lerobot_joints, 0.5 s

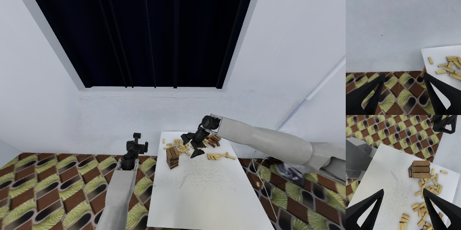R joints -68 -48 80 109 -20 -31 67, 479 -27 260, -17 47 -87, 93 37 1, 89. L joints -8 10 4 -116 1 46 1, 581 303 187, 89 8 -46, 1 -99 -15, 89. Torso joints -485. Base. Camera 154 61 769, 79 1 -61, 1 -100 0
{"right_j1.pos": -67.9, "right_j2.pos": -47.7, "right_j3.pos": 80.1, "right_j4.pos": 108.6, "right_j5.pos": -20.1, "right_j6.pos": -31.3, "right_j7.pos": 66.5, "right_grip.pos": 99, "left_j1.pos": -8.1, "left_j2.pos": 10.4, "left_j3.pos": 3.7, "left_j4.pos": -116.0, "left_j5.pos": 1.4, "left_j6.pos": 45.6, "left_j7.pos": 1.3, "left_grip.pos": 99, "t1.pos": -485.0, "forward.pos": 0.0, "left.pos": 0.0, "turn_left.pos": 0.0}

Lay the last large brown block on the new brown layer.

{"done": true}
